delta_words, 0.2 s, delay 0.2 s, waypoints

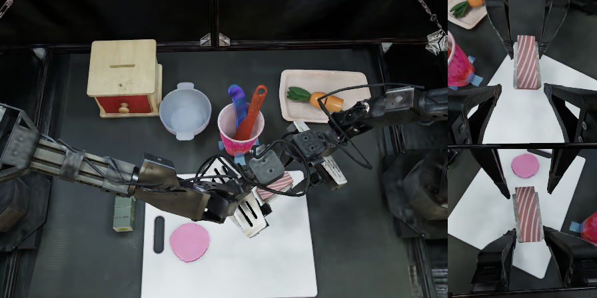R 131 803 289, -64 68 -36, -50 0 87, 36. L 73 788 261, 52 79 33, 52 1 -85, 54. Camera 909, 1 91 41, 100 -1 0

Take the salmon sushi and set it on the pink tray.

R right 71 down 7 away 79 cw 10 close 36 L left 19 up 22 near 13 tipleft 1 open 1
